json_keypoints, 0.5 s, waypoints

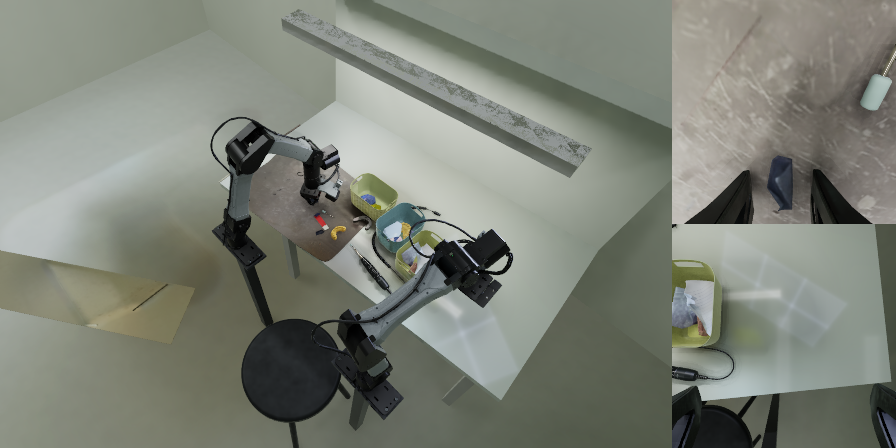R 279 -351 317, 49 0 -87, 2 -100 1, 98. L 315 276 14, 0 1 -100, -86 -52 0, 35. Camera -263 -464 1207, 39 41 -82, 73 -68 0
{"right": {"points": [220.1, -351.0, 421.2, 277.8, -291.7, 316.2, 280.5, -409.9, 317.4]}, "left": {"points": [315.3, 274.6, 133.5, 291.1, 261.3, 13.5, 338.6, 289.9, 13.6]}}

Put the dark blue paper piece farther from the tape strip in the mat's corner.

{"left": {"points": [312.6, 275.2, 126.5, 292.7, 264.8, 6.7, 328.9, 287.4, 6.4]}}
